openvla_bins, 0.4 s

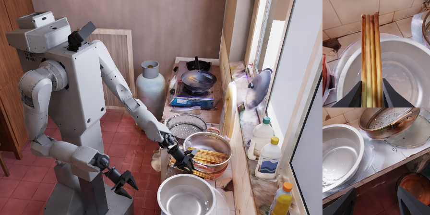R -137 414 1379, 73 68 1, -53 57 -63, 54. L 161 330 1493, 64 75 16, -43 52 -74, 25. Base. Head 18 54. Camera 1358, 0 -83 -56

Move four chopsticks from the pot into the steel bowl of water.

180 156 147 176 128 157 156 109 194 131 124 130 133 58 128 128 128 128 128
